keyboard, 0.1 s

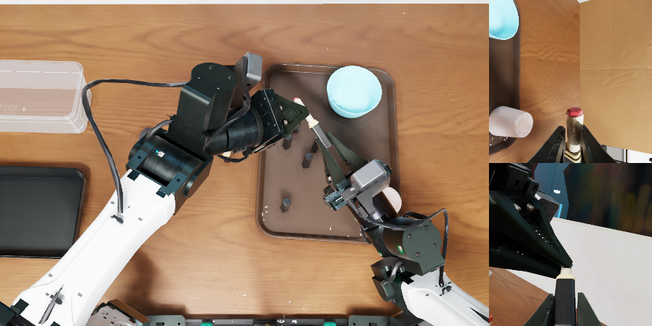R 124 622 255, -56 -30 77, 83 -21 52, 14. L 85 603 293, 84 38 38, 43 -90 -3, 9. Camera 908, 0 94 34, 100 0 0

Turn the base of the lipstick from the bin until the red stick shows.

R> k7 q3 j9 x14 L> x7
